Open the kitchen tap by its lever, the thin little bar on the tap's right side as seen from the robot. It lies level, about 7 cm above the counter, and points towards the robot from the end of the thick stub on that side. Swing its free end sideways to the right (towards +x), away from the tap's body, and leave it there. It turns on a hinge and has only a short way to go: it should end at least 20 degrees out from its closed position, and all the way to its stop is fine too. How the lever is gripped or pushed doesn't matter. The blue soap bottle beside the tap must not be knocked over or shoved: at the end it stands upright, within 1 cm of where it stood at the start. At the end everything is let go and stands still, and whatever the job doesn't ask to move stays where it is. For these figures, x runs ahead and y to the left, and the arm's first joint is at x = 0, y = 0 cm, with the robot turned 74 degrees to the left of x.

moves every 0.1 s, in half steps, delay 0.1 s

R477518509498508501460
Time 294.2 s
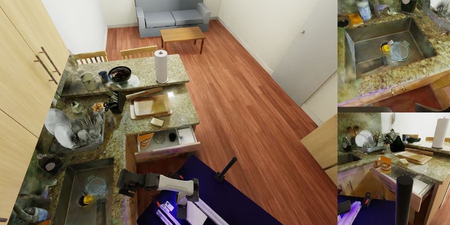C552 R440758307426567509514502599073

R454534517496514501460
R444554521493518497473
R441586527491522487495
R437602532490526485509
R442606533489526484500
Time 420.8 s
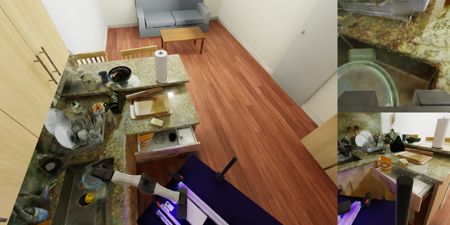C552 R375808346448566555580516557013

R484530487498520501490
R486522487499514503490
R489514488501510504490
R494508487501506502490
R494508487
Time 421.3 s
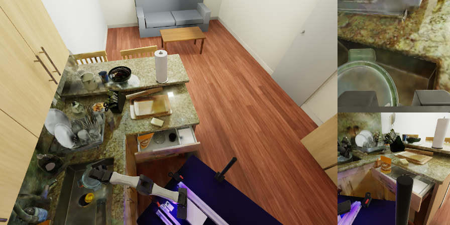C552 R373812346453567558585516550013

R493508486
R495512486
R498516487
R500514490
R501508497
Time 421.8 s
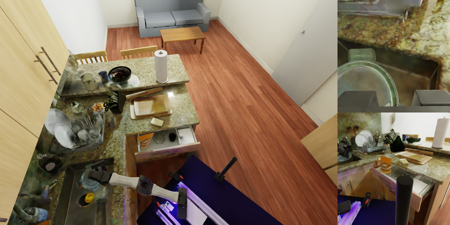C552 R372812344453566559585517549013

hold
R499496503
R499494503
R499494503
R499494503
R499494503
R499494503
R499494503
R500494500
R500496500
R500522500500504500490
R499550503502506499490
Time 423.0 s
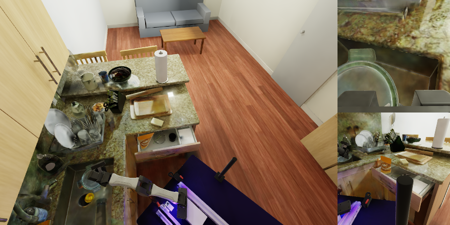C552 R372813344454566559586516549013

R502578503501510497490
R516610501499510488490
R518598497498508487490
R518598497500506486490
R515592497501506487490
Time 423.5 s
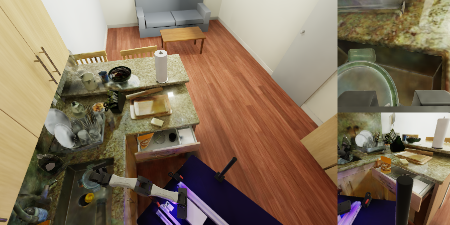C552 R370821346455564562587518545013

R512588496502506489490
R515578494502504489490
R516576491501504487490
R516570489501502487490
R512566489500502490490
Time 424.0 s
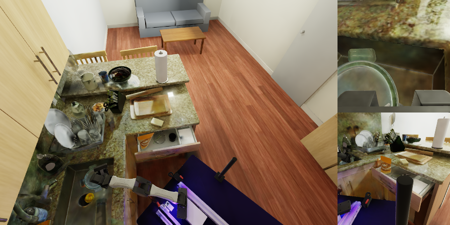C552 R370829347458564564589516543013

R510560490500502490490
R513558491500502490490
R512558492502502492490
R510554490500502493490
R510550490500502493490
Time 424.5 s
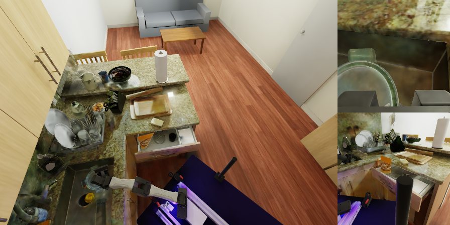C552 R370833347459564565590514542013

R514550488500502490490
R512548489500500490490
R511540488500500493490
R509532489
R509528489
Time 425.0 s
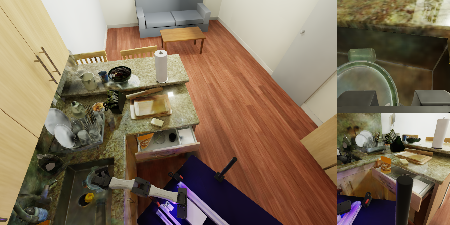C552 R371836347460564566590513541013

R510530490500500493490
R510528490498500494490
R510526493
R508522497
R504512499
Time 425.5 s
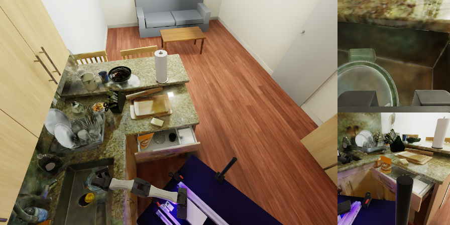C552 R372839345461565566590512541013

R501504502
hold
hold
R499522503501500497490
R499540503
R499538503
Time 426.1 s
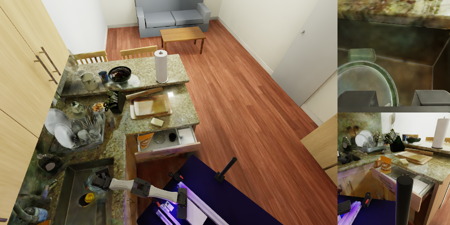C552 R372841345462565566590511541013

R499538503502500496490
R496522505
R492510506
R489504505504500502490
R492506503
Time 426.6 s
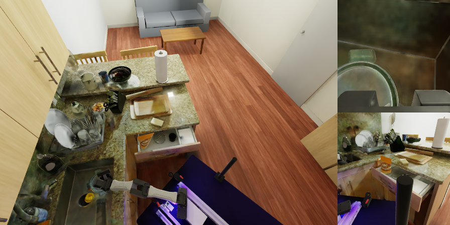C552 R373850345464566566591508541013

R491508504
R490502502
R487496502
R488498504
R490500502
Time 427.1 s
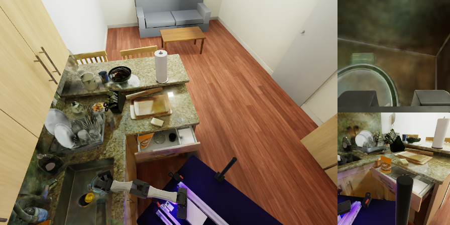C552 R373854346465566566591507540013

R491500501
R490498500
R492500498
R492500498
R492498498
R492500498
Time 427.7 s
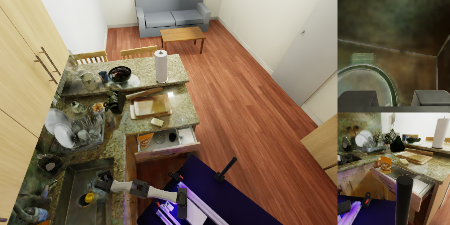C552 R373854346465565567591508540013

R492500498
R494498499
R498500497
hold
hold
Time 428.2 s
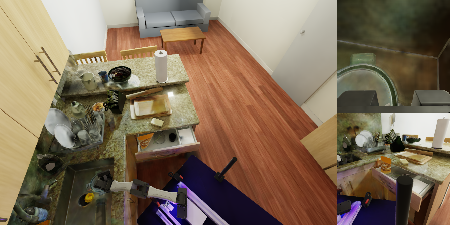C552 R372854346464565568591508540013

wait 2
R494498495
R490496492496498505490
R488496489495498506490
R489496488494498509490
R489496488494500509490
R492498488495502506490
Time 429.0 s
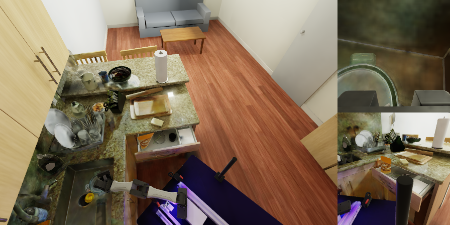C552 R370854345461565565590511542013

R496496491496504505490
R493496490496504508490
R492496488494504509490
R492496488494502509490
R492498488496502508490
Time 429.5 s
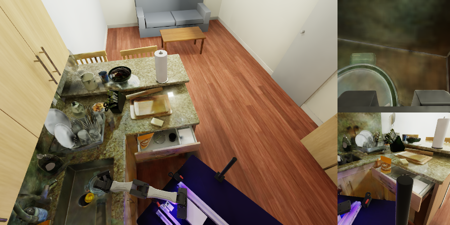C552 R369854344459565564589514542013

R496500491496504508490
R502500496498506504490
R504502499498506504490
R506500501499506503490
R506500501498506501490
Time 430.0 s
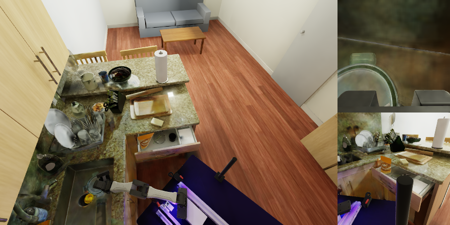C552 R367853343457565563588517543013

R508500502498506501490
R507500503
R508500502
R508500502
R507500500
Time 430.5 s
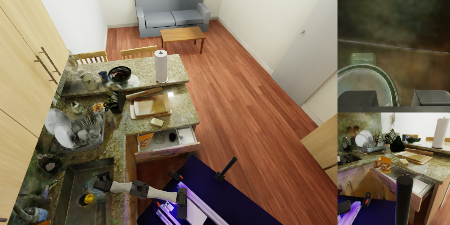C552 R367853343457564563589519541013

R506500501
R506500501
R506500501
R506500501
hold
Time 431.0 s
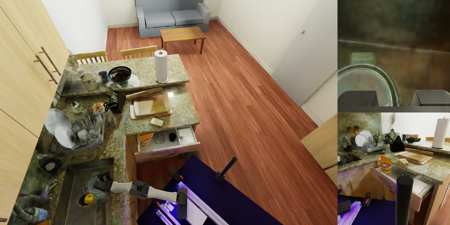C552 R368853343458565564589519541013

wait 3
R499502503
R501504502
R500504500500500500514
hold
hold
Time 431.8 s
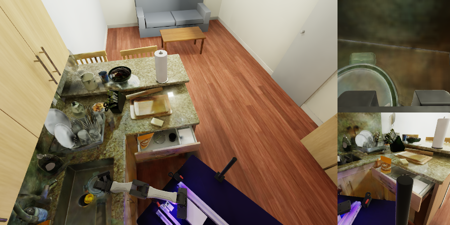C552 R369854343459565563590518540021

R492496503502500503486
R492496503501500504486
R497500502
hold
hold
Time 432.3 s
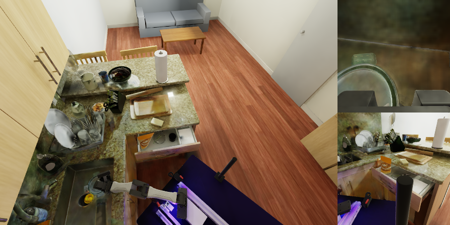C552 R368854342458565563590518541015

hold
hold
hold
hold
hold
R500500500500500500512
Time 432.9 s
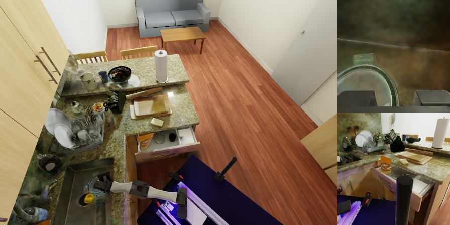C552 R368854342458565563589519541015

R500500500500500500512
R500498500500500500507
hold
hold
hold
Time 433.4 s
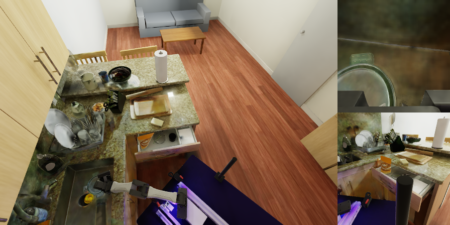C552 R368854342458565563589518541028

R498486501
R498476501
R498454501
R498434501
R494390499499496503500
R489346498500492510500
R476350500501492519500
R471318503502492523500
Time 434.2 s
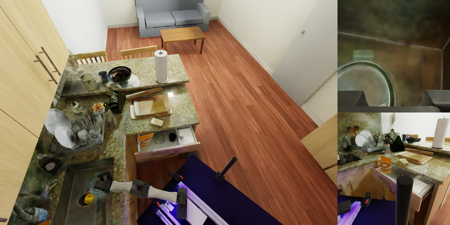C552 R372850341461570560590513542028

R477356506503494518500
R486354505500492514500
R498344501502486513513
R493356505501488516513
R501330504504486519507
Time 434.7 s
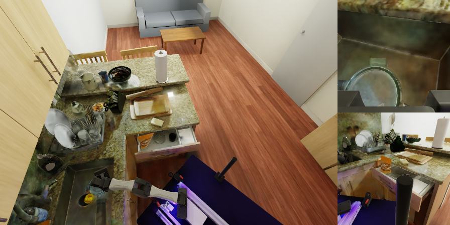C552 R371835338456570556586516548036

R500500500500500500500
R500500500500500500500
R500500507
R501500509
R492498488504504499487
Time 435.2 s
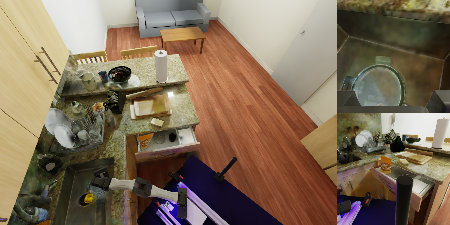C552 R371833337453571552584519550039

R484496470504504499487
R476482455504504502493
R467464438505504507500
R473432443504504509500
R480408460505506514500
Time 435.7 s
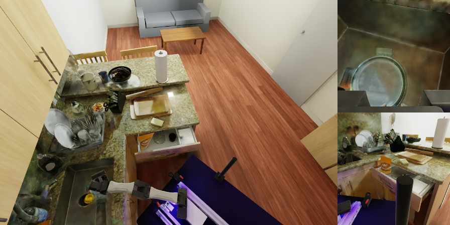C552 R371834329457574552585513551025

R502386482505492518500
R524370493505478521500
R555350496506462513516
R534354501507470514516
R533352509509466513508
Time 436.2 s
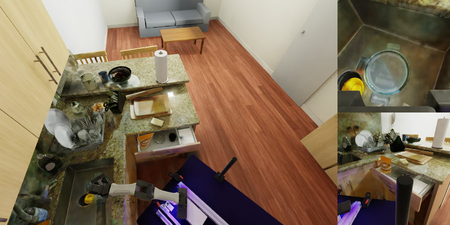C552 R376822322449573546578516561038

R550372512509462503500
R572386513512454492500
R575380514514450493500
R577372513515446494500
R577368510515446497500
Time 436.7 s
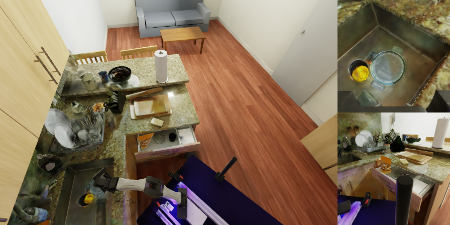C552 R389804323442574534560511579041

R579372509515444497500
R552404505512460499500
R525434505509476503500
R507462503506488505500
R503470505503494505500
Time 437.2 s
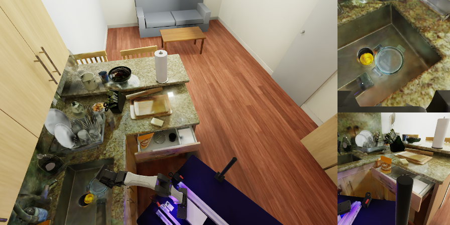C552 R401790324438575522538504592041

R503470508503498505500
R503468508505500507500
R504468509505500507500
R503470508502502506500
R502472506502502506500
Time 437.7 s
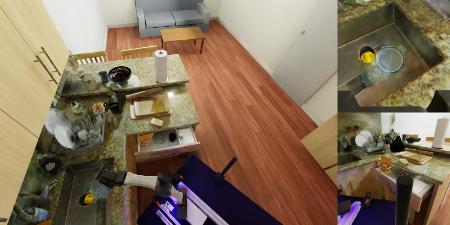C552 R401789324437575521536503593041

R499480506
R497488502
R497492502
R497494502
R496494501
R496494501
R496494501
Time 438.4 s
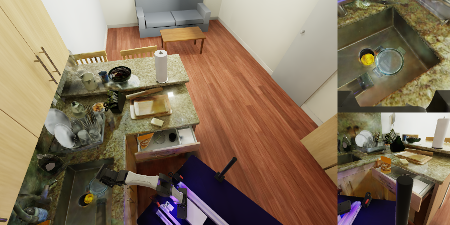C552 R401787324436574522536504593041

hold
hold
R502504499
R500504500
R500504500
